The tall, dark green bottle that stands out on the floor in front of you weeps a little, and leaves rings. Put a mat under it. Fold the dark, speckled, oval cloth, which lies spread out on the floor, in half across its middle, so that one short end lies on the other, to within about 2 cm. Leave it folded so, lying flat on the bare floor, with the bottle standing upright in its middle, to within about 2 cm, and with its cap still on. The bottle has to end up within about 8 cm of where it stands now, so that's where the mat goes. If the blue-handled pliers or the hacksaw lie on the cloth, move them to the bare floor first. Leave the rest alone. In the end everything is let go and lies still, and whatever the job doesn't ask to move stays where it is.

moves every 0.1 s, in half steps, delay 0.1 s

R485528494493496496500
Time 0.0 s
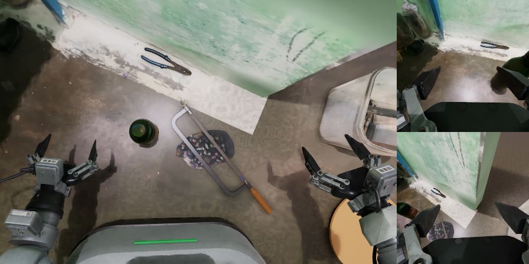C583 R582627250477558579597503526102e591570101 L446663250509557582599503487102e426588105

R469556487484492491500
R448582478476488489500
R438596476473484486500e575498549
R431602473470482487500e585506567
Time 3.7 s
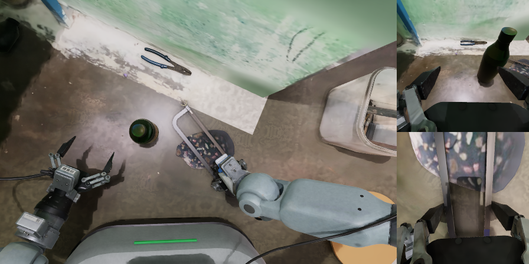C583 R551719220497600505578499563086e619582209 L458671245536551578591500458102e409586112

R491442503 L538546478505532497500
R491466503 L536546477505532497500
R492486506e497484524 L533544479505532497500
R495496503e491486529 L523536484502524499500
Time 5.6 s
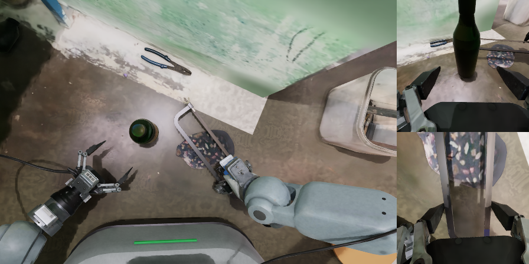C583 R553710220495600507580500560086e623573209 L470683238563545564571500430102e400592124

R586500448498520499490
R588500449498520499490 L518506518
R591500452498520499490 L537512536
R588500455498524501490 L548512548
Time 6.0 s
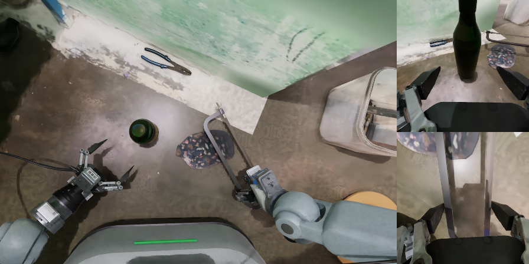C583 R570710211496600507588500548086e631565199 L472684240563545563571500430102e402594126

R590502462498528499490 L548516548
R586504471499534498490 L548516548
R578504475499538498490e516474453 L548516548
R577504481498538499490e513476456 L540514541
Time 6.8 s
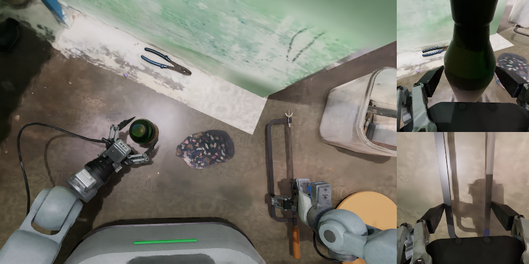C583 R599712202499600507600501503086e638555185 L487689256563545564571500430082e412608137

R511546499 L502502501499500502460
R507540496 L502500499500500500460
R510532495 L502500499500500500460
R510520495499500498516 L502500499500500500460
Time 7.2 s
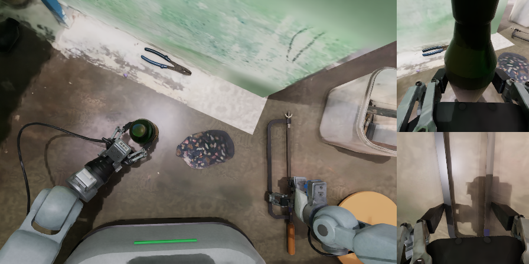C583 R600720202499600507600501501086e636561187 L487689256562545564571500430066e412608137

R508510494499500498516
R506504493498500499513
R506502493500500500506
R504502495
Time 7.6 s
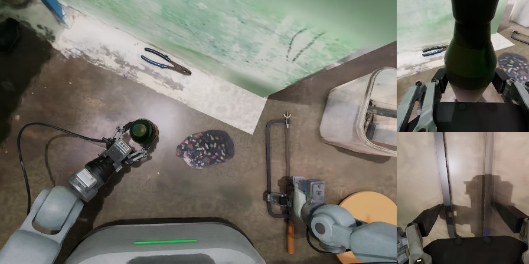C583 R600722202499600508600501501099e635563188 L487689256562545564571500430066e412608137

R504502493
R504502493
R505502497
R502500499
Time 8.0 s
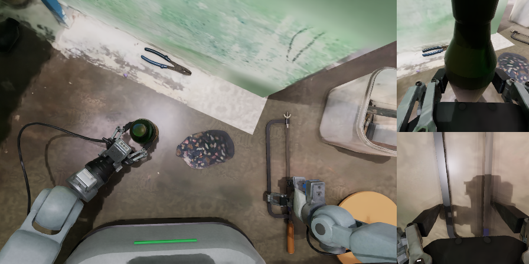C583 R601722202499600507600501501099e635563188 L487689256562545564571500430066e412608137

hold
hold
hold
R501472498 L495472503
R501442498 L488444505
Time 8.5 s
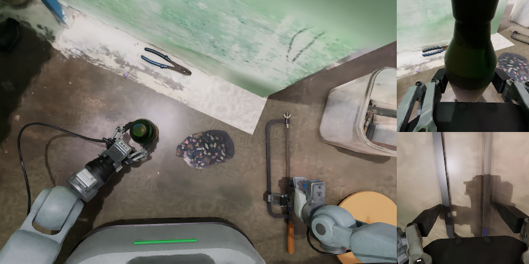C583 R601721201499600507600501501099e636561188 L487689256562546564571500430066e411607136

R479428523502498501491 L460436524502496499490
R453426545504496501491 L435434550507492496490
R427454577508490502481 L405456560507490498490
R417482590510486503485 L393474558505488497490
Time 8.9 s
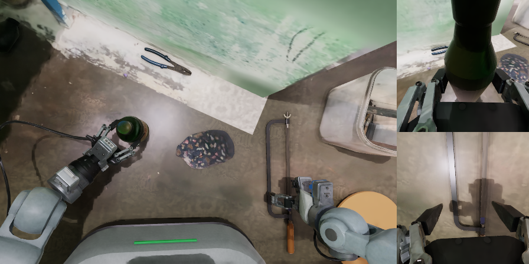C583 R596708207500600508600499505089e638555186 L474682259559548565574499433066e406604135

R408494598511484505478 L391482559504486499490
R415494596510484503484e482546524 L390480563506488500490
R418494595510484501477e480550525 L399476560507488498490
R416494592510486501484 L404478557506488500490
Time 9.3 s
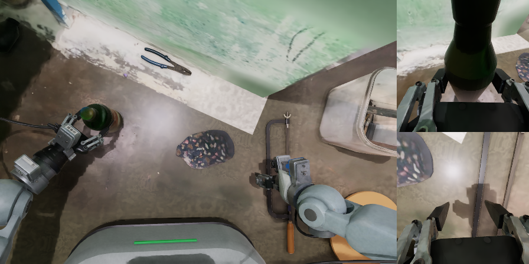C583 R580707223497599513599500515067e635561191 L455683266554548569579499439066e402602137

R426496582508488500480 L431478544506492500490
R433494585510488503487 L451476538507494498490
R455496562506492502487 L479476529507498498490
R470498545504494499492 L491476522506500500490
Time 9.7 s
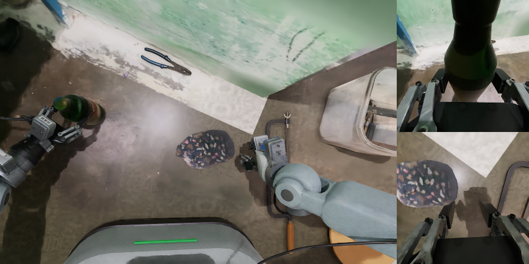C583 R565706238495598518597501525046e630569198 L443683271550548572582499443066e399602139

R486498525502498499495e493514502 L498474520507500498490
R494498513e498508493 L501474519507500498490
R501500504 L499476518507500498490
L499476518507500498490
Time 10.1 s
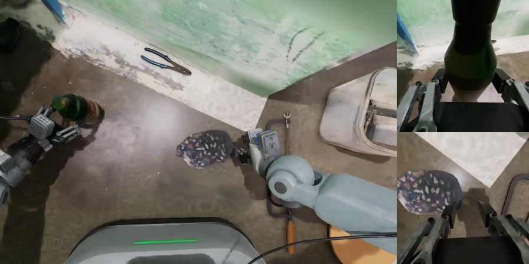C583 R562706242495598519596500526042e629572199 L442683272550548572582499443066e399602140

R501498504 L500480515
R501498504 L500488508
L501492504
L501496504
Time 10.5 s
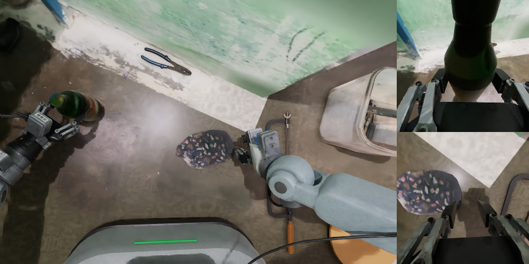C583 R563706242495598519597500526042e629572199 L442681274551546573582500443066e399602140

hold
hold
hold
hold
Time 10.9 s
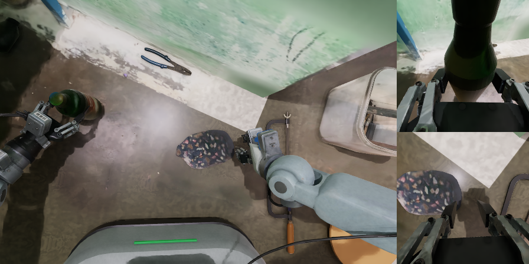C583 R563706243495598519597500526042e628573200 L442680274551545573582500443066e399602140

R490522497
R481546492
R481554488501500502495
R489552486500500500495
R499544489
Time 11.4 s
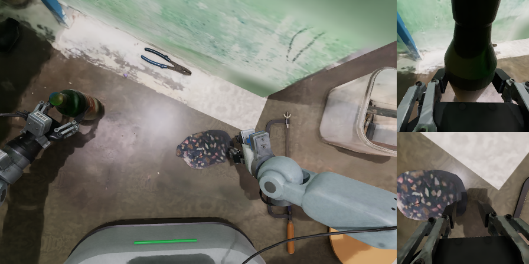C583 R559714242494598521597500526040e625578201 L442680274551545573582500443066e399602140

R499536496
R503524497500500500461e494516492
R502514494500500500461e497510489
R499506496499500502473
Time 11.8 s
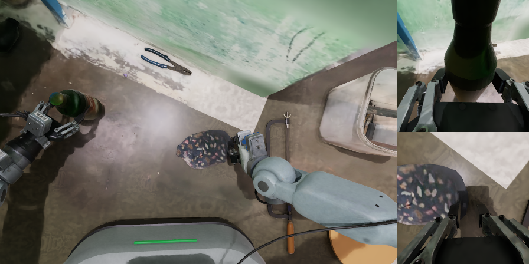C583 R559720242495598521597500526018e623582201 L442680274551545573582500443066e399602140

R498502499499500502491
R500502500500500500491
R501502498500500500491
R493470496
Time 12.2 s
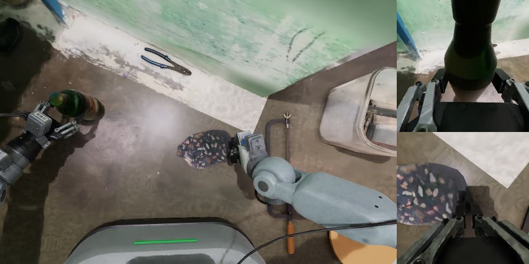C583 R559720241494598520597500526010e623582200 L442680274551546573582500443066e399602140

R487438494
R466416494
R450410494
R448428491
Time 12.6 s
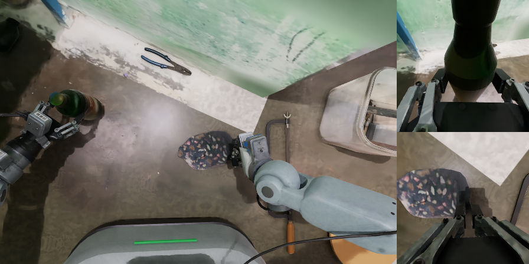C583 R556708240496598520597499525010e626578199 L442680274551546573582500443066e399602140

R458446494e503500490
R478472498e501504490
R490490497
hold
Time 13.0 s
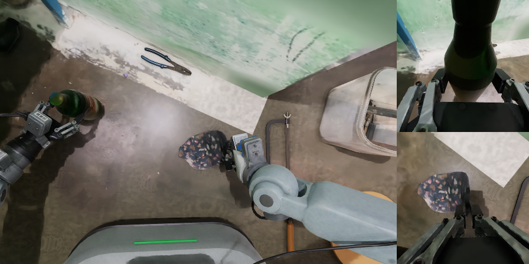C583 R550699239494598521597500526010e627577198 L442680274551546573582500443066e399602140

hold
hold
hold
R476486491498498499491
R453472482
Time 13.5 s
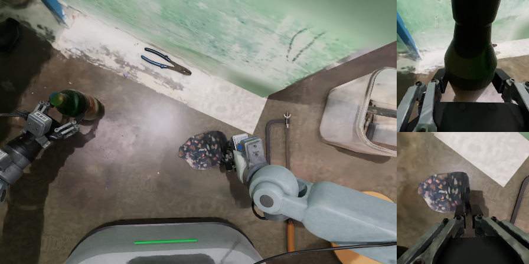C583 R550699238495598520597500526010e626578198 L442680274551545573582500443066e399602140

R415468477499496502491
R402472473
R391496468
R393518468
